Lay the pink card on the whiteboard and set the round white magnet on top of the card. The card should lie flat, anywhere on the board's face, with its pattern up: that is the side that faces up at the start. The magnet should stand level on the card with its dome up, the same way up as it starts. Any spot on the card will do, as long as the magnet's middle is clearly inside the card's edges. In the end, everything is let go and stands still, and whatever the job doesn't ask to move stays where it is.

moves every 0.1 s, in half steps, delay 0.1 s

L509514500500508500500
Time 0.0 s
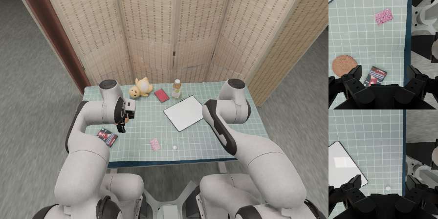C556 R569711368498600502499502400085e571629248 L445714368502600500501500400085e445629249

L521526500500516500500
L535548502500524500500
L542556502500530500500
L528540501500520500500
L526536502500520500500
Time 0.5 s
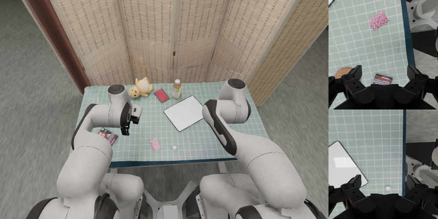C556 R569711368498600502499502400085e571629248 L453724367502600499481500402085e443627253

L531542504500528500500
L533546503500522500500
L533548503502520499481
L533544503502528499481
L533542498500522500484
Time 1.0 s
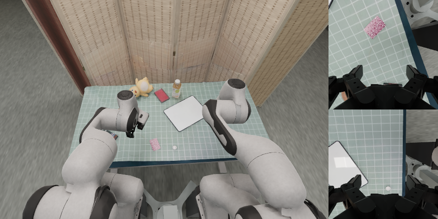C556 R569711368498600502499502400085e571629248 L459733367501600500461500408077e442625259

L533546503500522500493
L534546504500528500500
L532542501500522500500
L533546503500522500500
L535546502502528499500
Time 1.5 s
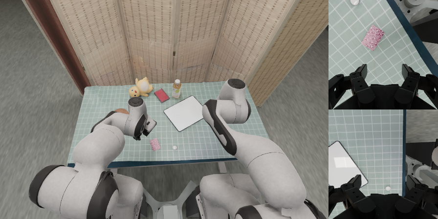C556 R569711368498600502499502400085e571629248 L468745367501600499441500419066e442622269

L531544499500522500500
L532546501500522500500
L534546504500528500500
L533542503500522500500
L533546503500522500500
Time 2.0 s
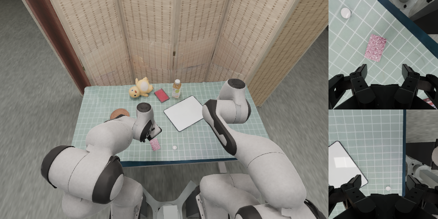C556 R569711368498600502499502400085e571629248 L477757367500600499424500435066e445621281

L530540504502526499500
L531542499500522500500
L522540502500518500500
L514528504500516500500
L511528503502514499500
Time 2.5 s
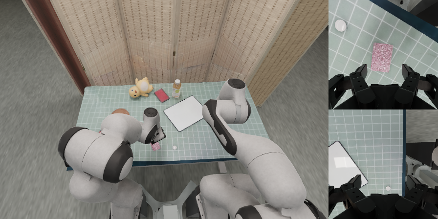C556 R569711368498600502499502400085e571629248 L483767367500600499413500451066e450621294

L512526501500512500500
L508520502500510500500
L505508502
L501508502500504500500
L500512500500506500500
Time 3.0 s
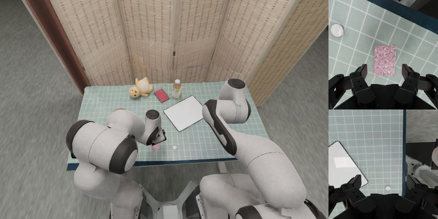C556 R569711368498600502499502400085e571629248 L485771368500600499409500459066e453622300

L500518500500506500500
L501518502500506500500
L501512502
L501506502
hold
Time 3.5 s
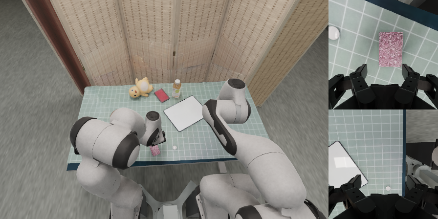C556 R569711368498600502499502400085e571629248 L485774367500600499407500463066e454623303

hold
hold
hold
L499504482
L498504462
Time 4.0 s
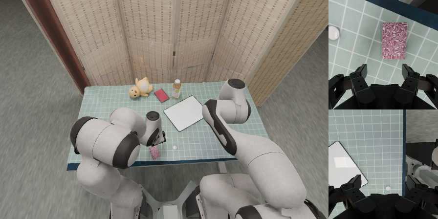C556 R569711368498600502499502400085e571629248 L485775367500600499407500463066e454623303

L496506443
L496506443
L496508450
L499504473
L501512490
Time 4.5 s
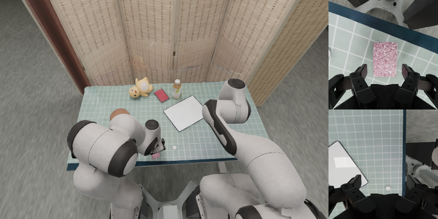C556 R569711368498600502499502400085e571629248 L484777354500600499407500463066e454622300

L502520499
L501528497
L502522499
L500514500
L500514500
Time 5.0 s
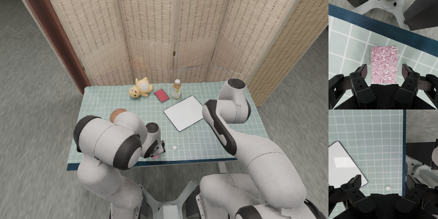C556 R569711368498600502499502400085e571629248 L485782354500600499407500463066e456624305

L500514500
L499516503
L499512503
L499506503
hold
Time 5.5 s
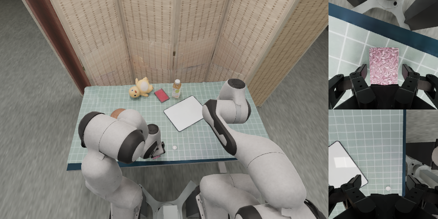C556 R569711368498600502499502400085e571629248 L484785354500600499407500463066e458625309

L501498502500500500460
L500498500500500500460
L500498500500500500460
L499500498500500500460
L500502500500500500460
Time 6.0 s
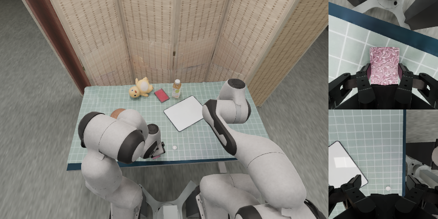C556 R569711368498600502499502400085e571629248 L484785354500600500407500463050e457625308

L500502500500500500460
L500480500500500500460
L500458500
L513430520
L524422537
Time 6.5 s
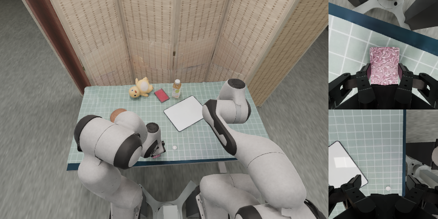C556 R569711368498600502499502400085e571629248 L485779355500600500407500463050e456624304

L538454554
L541486555
L542506557
L524502537
L524494537
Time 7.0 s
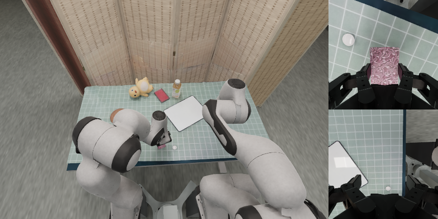C556 R569711368498600502499502400085e571629248 L494772368501600499407500463050e456623303

L530496543
L543498563
L525502539
L522500536
L528496544
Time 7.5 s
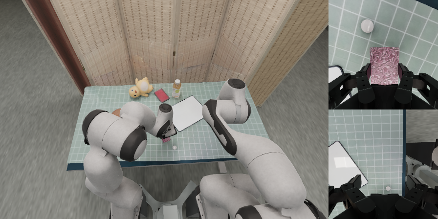C556 R569711368498600502499502400085e571629248 L502772378501600499407500463050e460627312

L543496563
L527500538
L523498535
L528496544
L544496565
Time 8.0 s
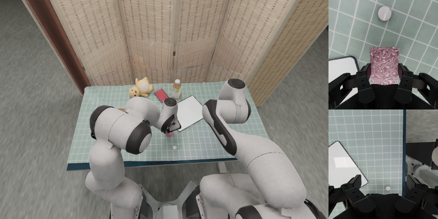C556 R569711368498600502499502400085e571629248 L510772389501600500407501463050e463630318

L527500538
L523498535
L526494545
L542496566
L526500540
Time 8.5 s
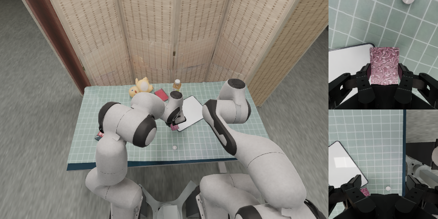C556 R569711368498600502499502400085e571629248 L520772404501600500407501463050e467636327

L523498535
L528494544
L543494563
L526500540
L522506536
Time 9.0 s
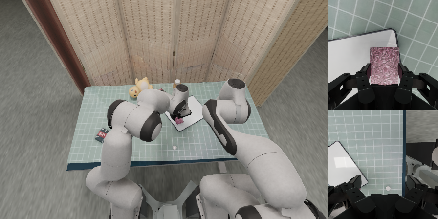C556 R569711368498600502499502400085e571629248 L527772414501600499407500463050e471643334

L523510538
L532514546
L522510533
L509510518
L500514509
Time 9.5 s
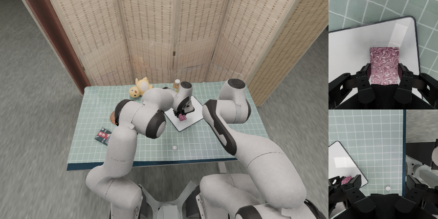C556 R569711368498600502499502400085e571629248 L533776422501600499407500463050e475651341

L500522504
L504518507
L503510505
L501502506
L500504504
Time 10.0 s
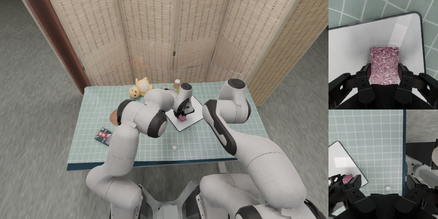C556 R569711368498600502499502400085e571629248 L534781423500600499407500463050e476653343

L499506503
L499512503
L499508503
hold
hold
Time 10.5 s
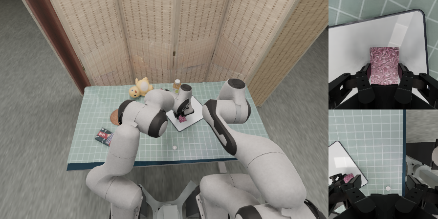C556 R569711368498600502499502400085e571629248 L533783423500600499407500463050e477655343

hold
hold
hold
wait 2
L500500500500500500516
L499500498500500500516
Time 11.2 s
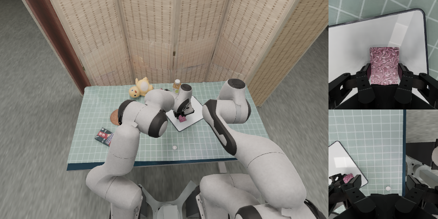C556 R569711368498600502499502400085e571629248 L533783423500600499407500463050e477654343

L500498500500500500516
L500494500500500500510
L499472498
L498454496
L493434470
